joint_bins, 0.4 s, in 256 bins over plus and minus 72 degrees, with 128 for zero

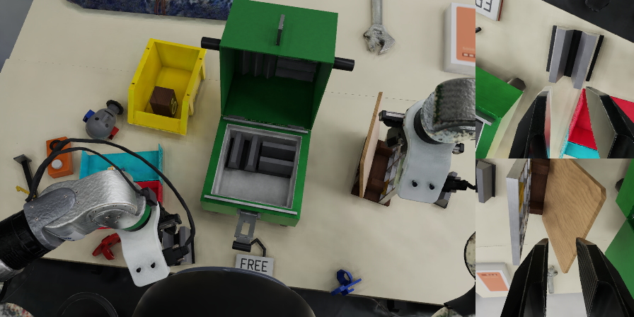R joints -111 -63 82 51 -16 -84 64, 346 -213 193, 25 0 -97, 8 100 2, 18. L joints -51 75 -38 -29 3 -16 -82, 194 128 92, -2 -21 -98, -38 90 -19, 24. Camera 81 -3 683, 40 4 -92, 11 -99 0

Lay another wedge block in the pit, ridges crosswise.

128 128 128 128 128 128 128 52 123 132 117 123 135 122 132 75
